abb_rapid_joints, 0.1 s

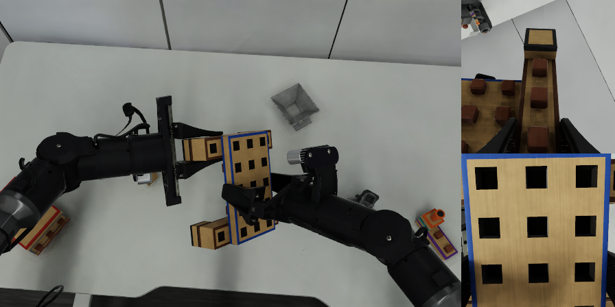R joints 32 74 -51 64 30 -31, 264 -25 288, 40 79 -46, 46 -61 -64, 95. L joints -16 84 -57 -87 53 -43, 314 37 312, 31 -91 -26, 87 17 47, 31. Camera 28 -14 943, 40 4 -92, 9 -100 0
T_ROB_R: MoveAbsJ [31.7,74.1,-51.1,64.2,30.2,-30.6], vmax, fine, tool0;
T_ROB_R: g_MoveTo 95.3;
T_ROB_L: MoveAbsJ [-15.9,84.2,-57.3,-87.3,52.8,-43.2], vmax, fine, tool0;
T_ROB_L: g_MoveTo 31.3;

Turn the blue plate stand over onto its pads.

T_ROB_R: g_MoveTo 54.0;
T_ROB_L: MoveAbsJ [-15.9,84.2,-57.3,-87.3,52.8,-43.4], vmax, fine, tool0;
T_ROB_L: g_MoveTo 51.7;
